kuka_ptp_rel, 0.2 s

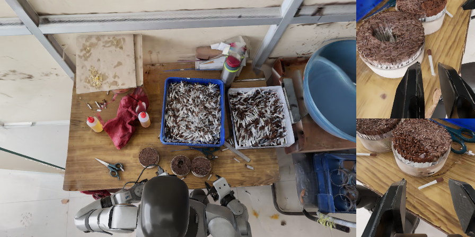R joints 53 -27 -8 -49 15 15 30, 129 -154 37, 70 43 -57, 52 -85 0, 46. L joints -3 59 -44 -54 -30 34 1, 133 -7 32, 33 -80 -50, -92 -40 3, 18. Camera 35 -16 1032, 34 0 -94, 0 -100 0

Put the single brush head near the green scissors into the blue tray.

R: PTP_REL {A1 -0.06, A2 -0.03, A3 -0.03, A4 0.04, A5 0.02, A6 0.00, A7 0.00}
R: GRIP(46.9)
L: PTP_REL {A1 -0.22, A2 -0.19, A3 -0.06, A4 0.09, A5 -0.12, A6 0.20, A7 0.04}
L: GRIP(16.9)
